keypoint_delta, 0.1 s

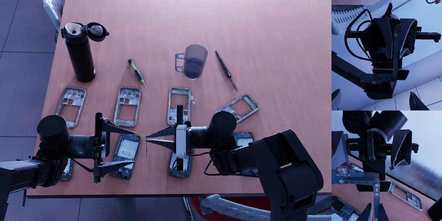R 8 747 363, -100 0 -4, -4 -50 87, 5. L -46 730 328, 100 0 1, -1 -54 84, 69. Camera 868, 5 86 51, 100 -6 0

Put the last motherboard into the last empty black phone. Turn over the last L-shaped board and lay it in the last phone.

R501501500499499506500505498 L500500500500502496500498504
